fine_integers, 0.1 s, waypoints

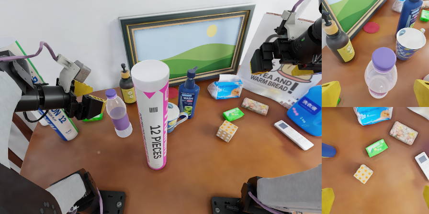R 276 -280 298, 44 -1 -90, -2 -100 0, 94. L 232 222 231, 62 -58 -53, -67 -74 2, 81. Camera -89 5 540, 68 5 -73, 5 -100 -2
27603,-28001,29799,30553,-257,7124,9440,23232,22167,23063,23036,-8758,12733,8089

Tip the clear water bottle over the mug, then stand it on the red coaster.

27598,-27999,29797,30554,-257,7121,9440,23147,21505,22900,21971,-9079,13378,8004
